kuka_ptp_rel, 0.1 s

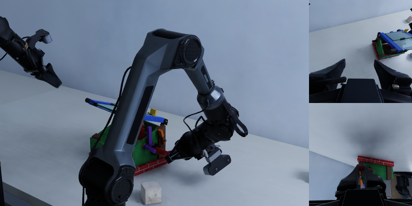R joints -6 120 -59 72 54 29, 380 -186 55, 23 74 -63, -97 14 -19, 12. L joints -12 66 -39 -16 28 21, 291 210 209, 62 -25 -74, -36 -93 1, 85. Camera -577 -894 577, 73 61 -31, 64 -77 0

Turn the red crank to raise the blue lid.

R: GRIP(0.0)
L: GRIP(85.0)
